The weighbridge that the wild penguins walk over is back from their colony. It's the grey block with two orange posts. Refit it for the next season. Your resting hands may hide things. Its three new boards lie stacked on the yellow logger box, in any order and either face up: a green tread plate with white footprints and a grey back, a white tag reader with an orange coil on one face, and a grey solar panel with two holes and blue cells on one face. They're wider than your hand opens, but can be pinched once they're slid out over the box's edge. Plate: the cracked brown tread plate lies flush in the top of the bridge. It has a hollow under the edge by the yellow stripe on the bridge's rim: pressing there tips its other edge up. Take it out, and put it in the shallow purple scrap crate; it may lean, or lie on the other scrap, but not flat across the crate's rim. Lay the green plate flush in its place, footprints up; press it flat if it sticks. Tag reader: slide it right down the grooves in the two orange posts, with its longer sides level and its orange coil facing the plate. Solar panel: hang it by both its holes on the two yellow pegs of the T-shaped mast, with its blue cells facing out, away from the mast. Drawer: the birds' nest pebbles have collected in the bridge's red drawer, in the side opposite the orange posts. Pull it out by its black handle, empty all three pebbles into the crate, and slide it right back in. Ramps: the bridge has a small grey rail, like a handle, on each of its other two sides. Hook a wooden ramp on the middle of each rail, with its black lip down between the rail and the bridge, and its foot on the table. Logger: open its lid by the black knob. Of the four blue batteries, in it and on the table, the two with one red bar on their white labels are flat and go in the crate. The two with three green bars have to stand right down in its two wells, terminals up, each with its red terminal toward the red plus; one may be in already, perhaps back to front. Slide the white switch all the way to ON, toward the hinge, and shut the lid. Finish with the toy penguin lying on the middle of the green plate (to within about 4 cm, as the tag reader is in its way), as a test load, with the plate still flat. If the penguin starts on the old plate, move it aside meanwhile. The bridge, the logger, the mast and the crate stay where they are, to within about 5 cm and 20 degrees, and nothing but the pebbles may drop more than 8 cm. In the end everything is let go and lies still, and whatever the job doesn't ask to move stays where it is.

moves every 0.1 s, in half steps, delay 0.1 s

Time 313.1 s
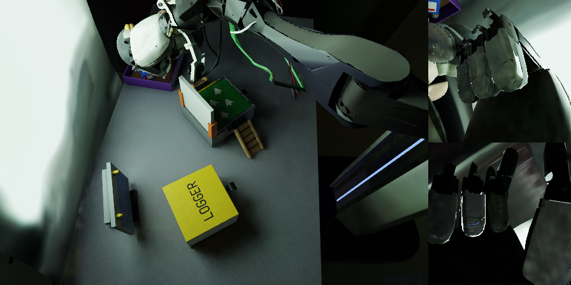C563 R518613464477595519585529455035 L471627373491568573406518472016

L551512545496508504490
L559516548496510504490
L542512537498508502490
L546516537498508502490
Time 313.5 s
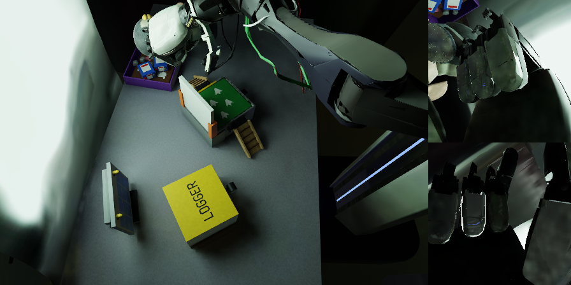C563 R518613464477595519585529455035 L479628381493568573404515476016

L554520539
L565526540498504502490
L550520533
L550518533
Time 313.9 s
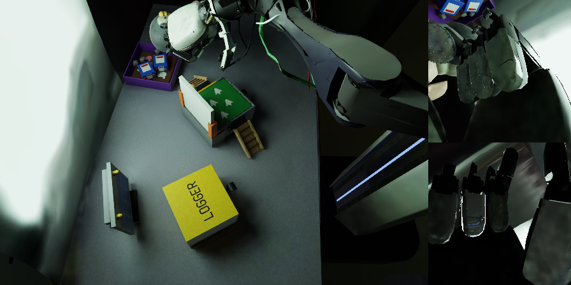C563 R518613464477595519585529455035 L489632387493568573403514478016

L554522533
L564530534500502502490
L552524529
L552522529
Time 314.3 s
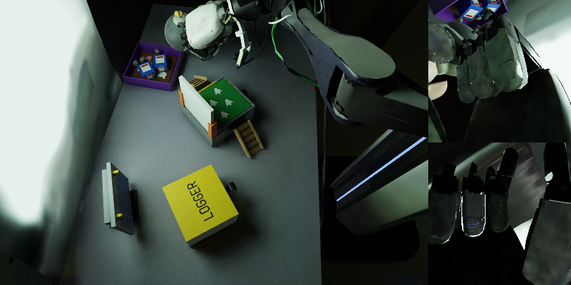C563 R518613464477595519585529455035 L498636392493567574403513478016

L554522531
L564532532
L554526527
L556524529
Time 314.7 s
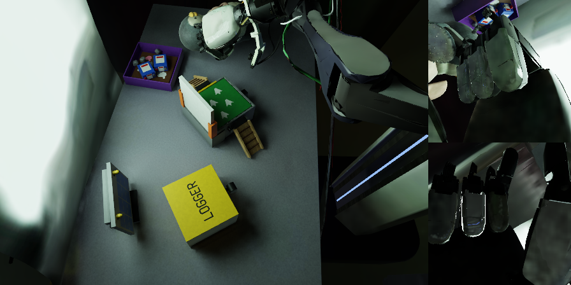C563 R518613464477595519585529455035 L507640397493567574403513478016

L556524531500500502490
L564532530
L554524527498502500490
L550532527500502502490
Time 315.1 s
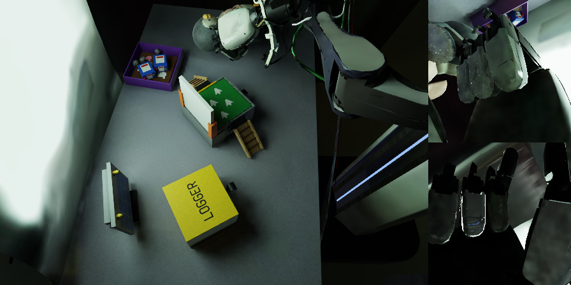C563 R518613464477595519585529455035 L517645402492567573403513478016

L546540525
L537538514
L525546508
L508546505
